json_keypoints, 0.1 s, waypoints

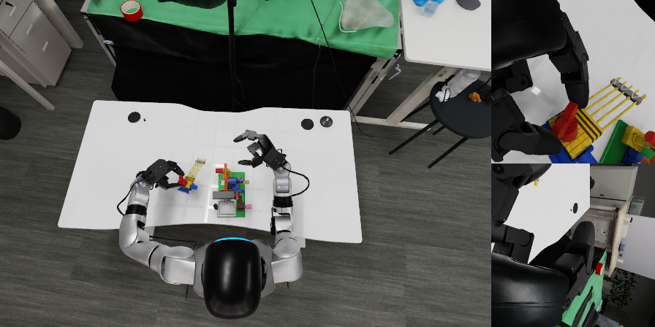R 354 -14 271, -14 98 -12, 91 17 37, 60, tips 0 49 136, -2 120 131, -42 45 65. L 305 211 127, -27 -72 -64, -95 10 28, 36, tips 13 -62 127, 11 -107 133, -36 -43 61. Camera -3 -33 1091, 36 0 -93, -2 -100 0
{"right": {"points": [370.7, -131.8, 285.7, 317.2, -20.8, 256.5, 390.6, -6.8, 286.1], "thumb": [0.5, 48.8, 135.5], "index": [-2.1, 120.4, 130.6], "middle": [-42.4, 45.3, 64.6]}, "left": {"points": [337.0, 297.2, 204.0, 278.2, 213.6, 135.1, 331.6, 207.7, 119.4], "thumb": [13.0, -62.3, 127.3], "index": [11.5, -106.7, 132.7], "middle": [-36.3, -42.7, 60.6]}}

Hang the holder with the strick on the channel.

{"right": {"points": [355.5, -136.2, 306.4, 309.7, -26.7, 260.2, 381.2, -11.5, 304.2], "thumb": [0.7, 49.8, 135.5], "index": [-1.9, 119.5, 130.6], "middle": [-42.4, 45.3, 64.5]}, "left": {"points": [344.7, 283.7, 207.2, 295.6, 188.9, 151.4, 313.9, 185.7, 144.2], "index": [11.4, -107.0, 132.8], "middle": [-36.3, -42.7, 60.5]}}
